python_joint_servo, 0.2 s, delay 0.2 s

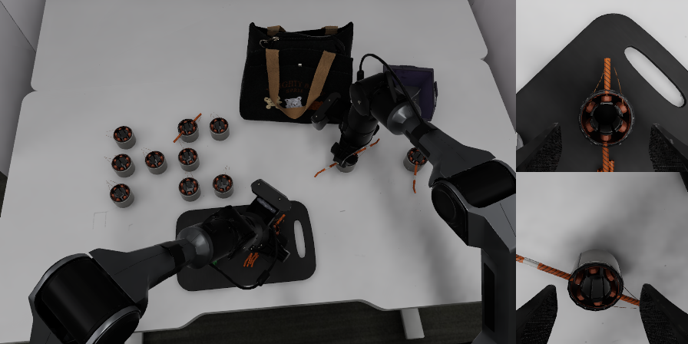R joints 15 130 -104 -2 65 -30, 441 -165 60, 2 1 -100, 75 -66 1, 62. L joints -48 102 -53 10 21 -12, 267 35 63, 26 -26 -93, -69 -72 0, 63. Camera -3 56 897, 44 -2 -90, -7 -100 -1
right.servo_j([0.255, 2.276, -1.810, -0.035, 1.137, -0.528])
right.gripper.move(0.062)
left.servo_j([-0.838, 1.786, -0.931, 0.170, 0.372, -0.206])
left.gripper.move(0.063)

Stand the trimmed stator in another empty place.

right.servo_j([0.254, 2.295, -1.816, -0.028, 1.142, -0.531])
right.gripper.move(0.063)
left.servo_j([-0.843, 1.786, -0.943, 0.170, 0.383, -0.206])
